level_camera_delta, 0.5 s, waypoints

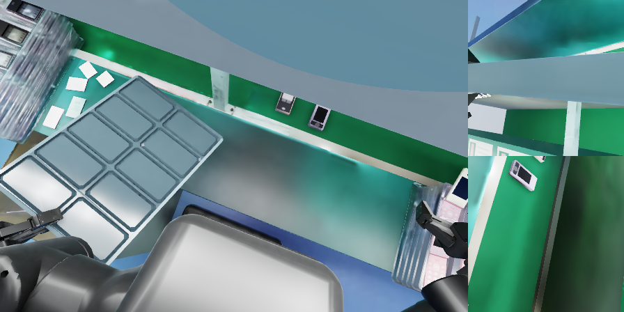R 470 588 26, 8 60 80, 99 0 -10, 107. L -390 580 -7, 82 31 48, 24 -95 21, 16. Camera 850, 0 98 22, 100 0 0

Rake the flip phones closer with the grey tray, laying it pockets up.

R500500500500500500500 L469451512505498506484
